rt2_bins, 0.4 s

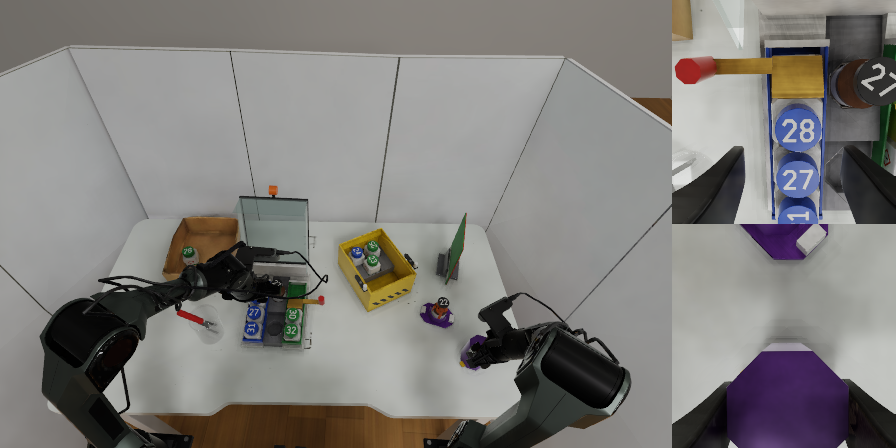R 239 -412 69, 30 16 -94, 47 -88 0, 57. L 345 157 127, 31 1 -95, -6 -100 -3, 55. Camera -103 -45 923, 65 -1 -76, 1 -100 2

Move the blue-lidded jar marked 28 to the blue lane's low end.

0 131 138 166 128 128 127 214 128 128 127 129 129 128 112
